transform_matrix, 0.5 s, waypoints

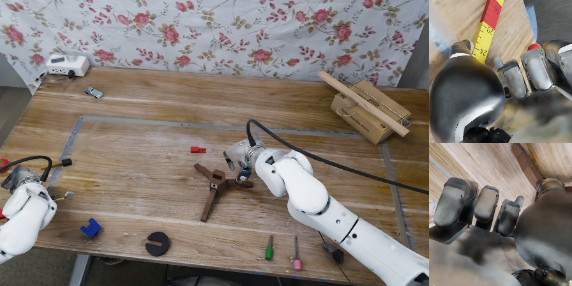R 534 -61 80, -3 26 -97, -98 -22 -3, 30, tips 30 -139 245, 30 -178 244, 29 -143 144, 51 -138 138, 63 -148 117. L 432 531 26, -25 66 -71, 93 36 0, 45, tips -47 142 231, -45 198 231, -14 157 133, 6 159 130, 23 168 117. Camera 36 -36 891, 60 4 -80, 6 -100 0
right matrix: 0.217 -0.976 -0.025 0.534 -0.942 -0.216 0.258 -0.061 -0.258 -0.032 -0.966 0.080; gripper: 0.030; thumb: 0.030 -0.139 0.245; index: 0.030 -0.178 0.244; middle: 0.029 -0.143 0.144; ring: 0.051 -0.138 0.138; little: 0.063 -0.148 0.117
left matrix: -0.256 0.933 -0.253 0.432 0.664 0.360 0.655 0.531 0.702 0.000 -0.712 0.026; gripper: 0.045; thumb: -0.047 0.142 0.231; index: -0.045 0.198 0.231; middle: -0.014 0.157 0.133; ring: 0.006 0.159 0.130; little: 0.023 0.168 0.117

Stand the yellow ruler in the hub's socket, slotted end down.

right matrix: 0.217 -0.976 -0.026 0.534 -0.942 -0.216 0.258 -0.061 -0.257 -0.032 -0.966 0.080; gripper: 0.032; thumb: 0.031 -0.139 0.245
left matrix: -0.257 0.933 -0.253 0.423 0.656 0.361 0.663 0.554 0.709 0.004 -0.705 0.012; gripper: 0.033; thumb: -0.045 0.146 0.230; index: -0.044 0.195 0.230
